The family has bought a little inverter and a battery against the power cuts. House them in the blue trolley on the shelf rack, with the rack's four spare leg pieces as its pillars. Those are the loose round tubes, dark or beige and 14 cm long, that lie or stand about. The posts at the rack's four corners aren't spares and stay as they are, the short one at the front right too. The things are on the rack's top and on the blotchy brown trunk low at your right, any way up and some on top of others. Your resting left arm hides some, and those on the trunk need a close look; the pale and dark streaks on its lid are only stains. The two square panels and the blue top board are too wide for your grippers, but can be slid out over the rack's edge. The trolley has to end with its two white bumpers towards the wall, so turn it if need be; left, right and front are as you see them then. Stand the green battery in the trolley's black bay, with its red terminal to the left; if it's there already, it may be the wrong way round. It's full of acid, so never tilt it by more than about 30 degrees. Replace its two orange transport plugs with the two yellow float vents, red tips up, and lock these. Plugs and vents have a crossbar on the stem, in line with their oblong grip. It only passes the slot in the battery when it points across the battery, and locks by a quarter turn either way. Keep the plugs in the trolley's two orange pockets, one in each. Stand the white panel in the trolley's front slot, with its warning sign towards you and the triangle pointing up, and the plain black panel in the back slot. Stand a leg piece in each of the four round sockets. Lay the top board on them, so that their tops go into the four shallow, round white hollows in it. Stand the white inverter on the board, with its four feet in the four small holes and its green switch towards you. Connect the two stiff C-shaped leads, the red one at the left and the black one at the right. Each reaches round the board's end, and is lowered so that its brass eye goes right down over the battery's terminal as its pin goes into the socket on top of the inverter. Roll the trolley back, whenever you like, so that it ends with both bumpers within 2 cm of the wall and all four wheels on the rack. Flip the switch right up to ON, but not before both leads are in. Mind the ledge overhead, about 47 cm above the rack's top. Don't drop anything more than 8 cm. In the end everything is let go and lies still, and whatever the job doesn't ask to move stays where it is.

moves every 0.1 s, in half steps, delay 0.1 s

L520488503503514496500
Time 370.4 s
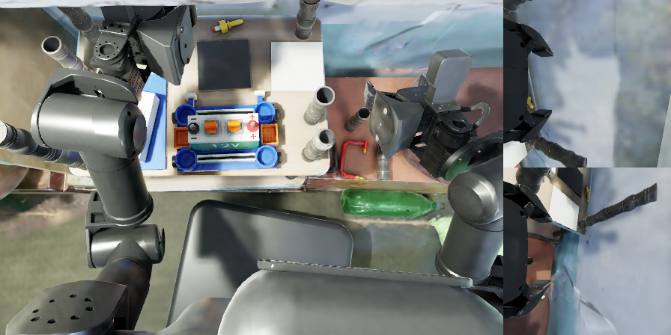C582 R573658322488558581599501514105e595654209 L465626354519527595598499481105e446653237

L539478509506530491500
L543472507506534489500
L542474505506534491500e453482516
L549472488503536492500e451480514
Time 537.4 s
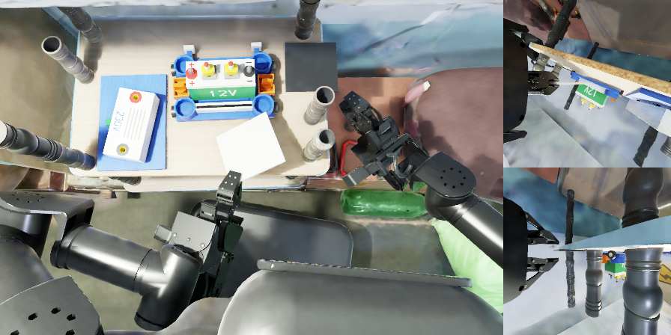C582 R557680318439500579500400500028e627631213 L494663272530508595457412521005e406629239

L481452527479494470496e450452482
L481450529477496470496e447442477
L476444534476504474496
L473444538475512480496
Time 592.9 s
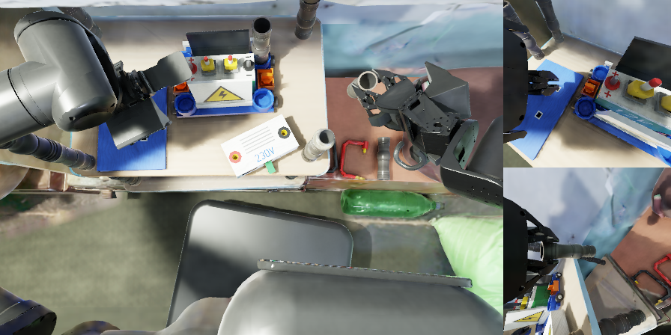C582 R556655319466561571422524442037e637602232 L440668316491591541540541418000e395584251

R394422492483494507490 L470508521502518500500
R389434500478492509490 L468508521502518500500
R388444502476492508490 L472508522502518498500
R384458503482488509490 L477510539492522501500
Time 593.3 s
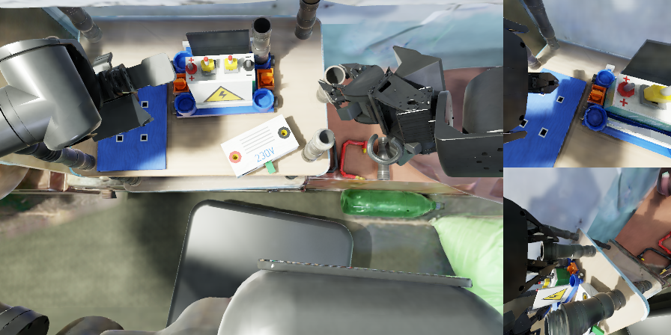C582 R535644315459571557424509435037e627603248 L435669321497590544529543414000e393581247

R382468504486486510490 L484508560483526505500
R404486502493488507490 L497498564482518509500
R426494504499488506490 L508496550480510511500
R449502504499492504490 L514496535483506507500
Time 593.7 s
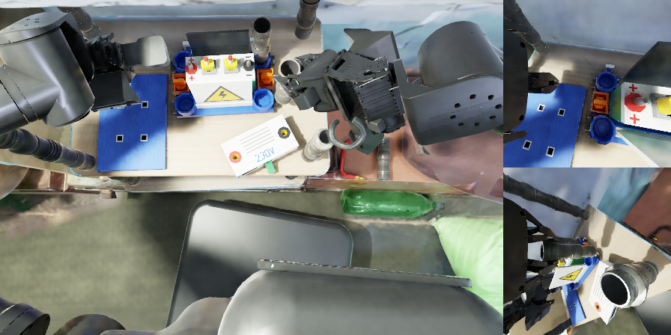C582 R515640315450571549431501428037e614604261 L435670331499595530515530406000e396578252

R457502501499494504490e469516517 L508496528489504506500
R467500503e476514510 L502500514495502503500
R475502502500496502490 L501500506
R488502502
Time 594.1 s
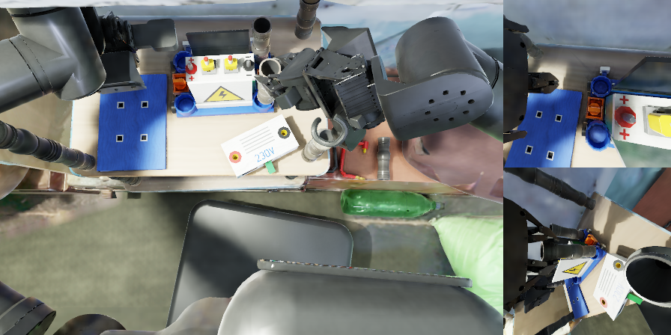C582 R508640315447570547433499425037e610606263 L436670335497597526512526404000e401576258

R496502501
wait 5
R500502500
R500504498498502502490
R500508498
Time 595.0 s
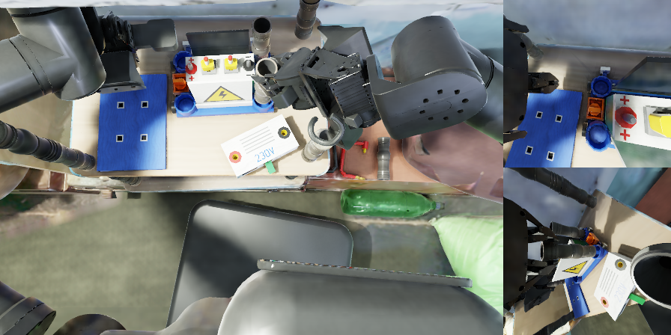C582 R508640315447570547433499425037e609606264 L436670335497596526512526404000e401576258

R500514498
R502516498
R501518496
R500516498
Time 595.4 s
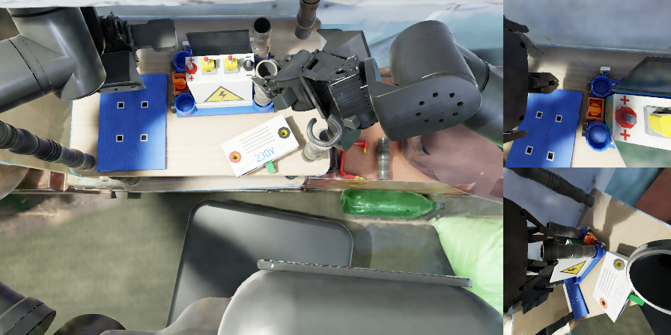C582 R508643316447570547433499426037e609608263 L436670335497596526512526404000e401576258

R499516496
R500510498
R501506496
hold
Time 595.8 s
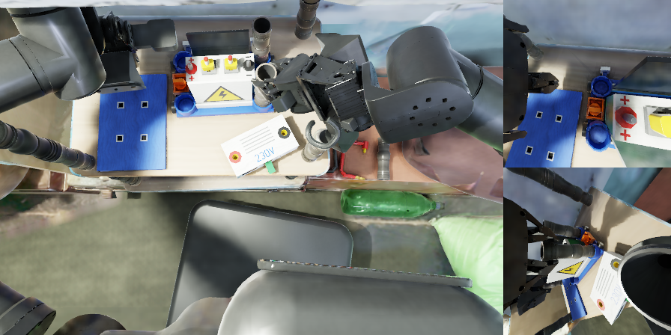C582 R508645315447570547433499426037e609609263 L436670335497596526512526404000e401576258

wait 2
R500506498
R500512500
R500516498
R500512498
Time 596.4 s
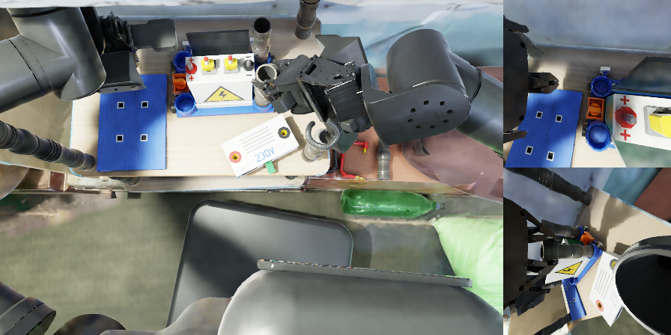C582 R508646315446570547433499426037e609609262 L436670335497596526512526404000e401576258

R500506498
hold
hold
hold
R498502500500500500527
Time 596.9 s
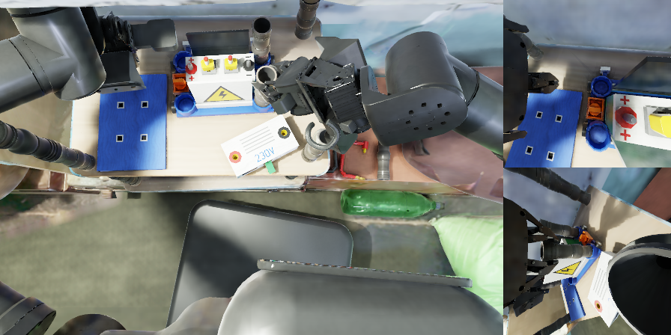C582 R508647315446570547433498426037e609610262 L436670335497596526512526404000e401576258

R500502500500500500527
R500502500500500500521
R500502500500500500506
hold
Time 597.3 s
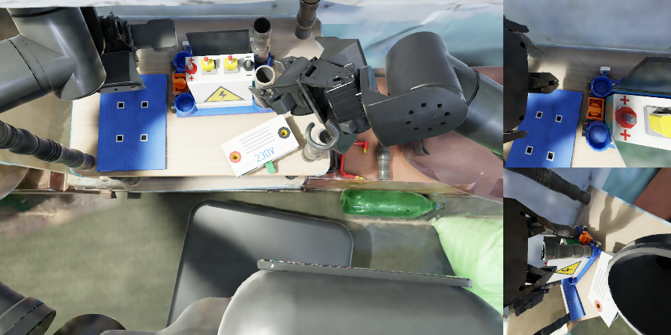C582 R508647315446570547433498426063e610609262 L436670335497596526512526404000e401576258

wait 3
R507482493
R517462485
R523446484
R522442488
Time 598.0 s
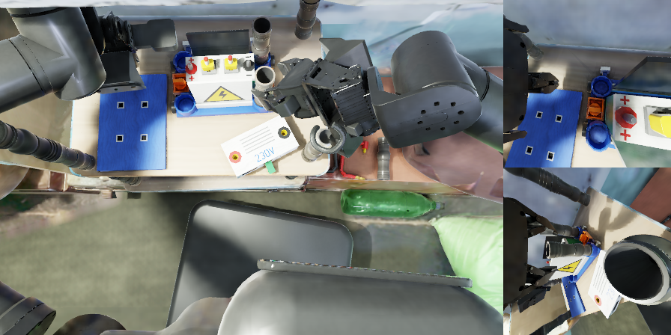C582 R510642312446571546433498426063e611608261 L436670335497596526512526404000e401576258

R513464494
R504484501
R502496500
R502496500
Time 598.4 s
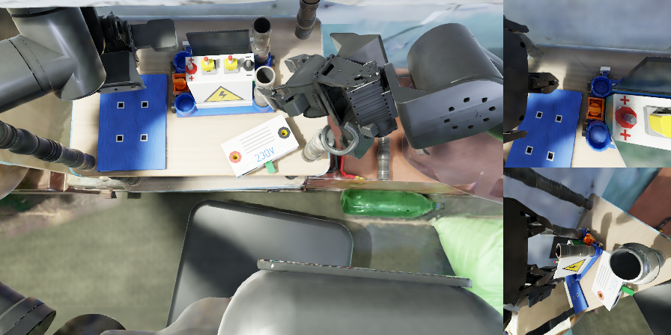C582 R512638311446570547433498426063e613605261 L436670335497596526512526404000e401576258

R502496502
hold
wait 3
R538498488496516499500 L491518507
R579496479492530499500 L482538511
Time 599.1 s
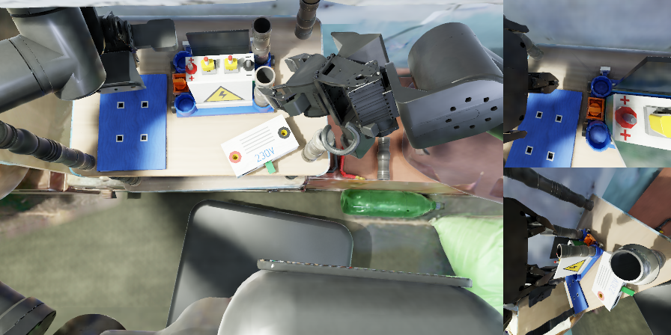C582 R514637311449571548430498429063e616605258 L435671335497596526512526404000e401577258

R602500471494536497500 L480546511
R609504468498536498500 L488540510
R610512464504532499500 L494532509
R611518466511530498500 L499526508
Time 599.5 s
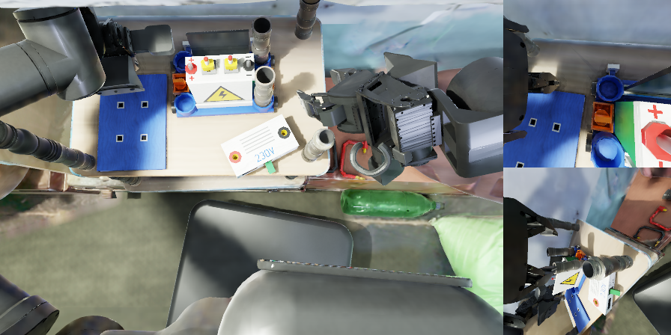C582 R536637306463572559414498449063e629602244 L432679337497597526513526404000e402580259

R612524464515526496500 L503514492
R610526462517524497500 L506504479
R610536460517522497500 L506500463
R607546457515520496500 L508502455
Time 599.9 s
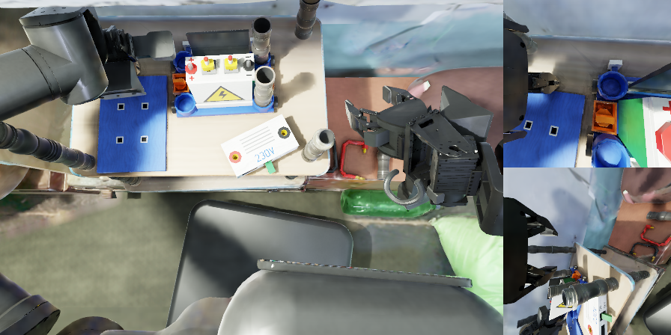C582 R558639301476562575406506466063e642594222 L432680335497596527512527405000e401581258

R601566454507520495500 L509504449
R595580453501518496500 L509504447
R587592456494518499500 L507506446
R582600459488520500500 L507506448
